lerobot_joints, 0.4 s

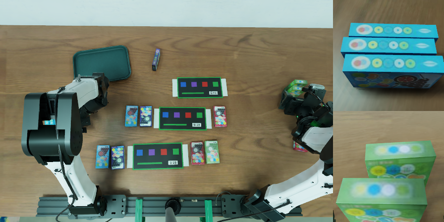R joints -39 116 41 47 -28 -13, 398 -476 50, 90 -14 -42, -15 -99 0, 80. L joints 0 120 68 -56 -52 -113, 294 391 51, -19 80 -57, 97 25 3, 89. Camera 65 32 799, 33 -1 -94, 0 -100 1
{"right_j1.pos": -38.8, "right_j2.pos": 115.8, "right_j3.pos": 40.5, "right_j4.pos": 47.0, "right_j5.pos": -27.7, "right_j6.pos": -13.4, "right_grip.pos": 88, "left_j1.pos": -0.2, "left_j2.pos": 119.8, "left_j3.pos": 67.8, "left_j4.pos": -56.2, "left_j5.pos": -52.1, "left_j6.pos": -112.7, "left_grip.pos": 99}

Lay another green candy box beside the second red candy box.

{"right_j1.pos": -38.5, "right_j2.pos": 116.5, "right_j3.pos": 41.0, "right_j4.pos": 47.0, "right_j5.pos": -27.1, "right_j6.pos": -13.1, "right_grip.pos": 78, "left_j1.pos": 0.4, "left_j2.pos": 121.7, "left_j3.pos": 66.7, "left_j4.pos": -51.8, "left_j5.pos": -53.0, "left_j6.pos": -111.0, "left_grip.pos": 100}
